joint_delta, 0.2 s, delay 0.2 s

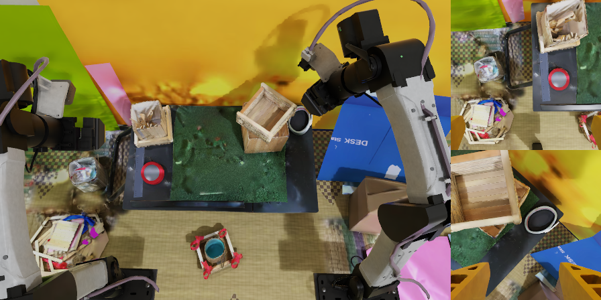R joints 17 109 129 -84 -5 -26, 399 -174 483, 38 22 -90, 68 -73 11, 53. L joints 13 77 97 -83 8 12, 277 354 495, 46 -2 -89, -1 -100 2, 94. Camera -30 36 1069, 43 0 -90, 2 -100 1

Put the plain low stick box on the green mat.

R529580572517483453499
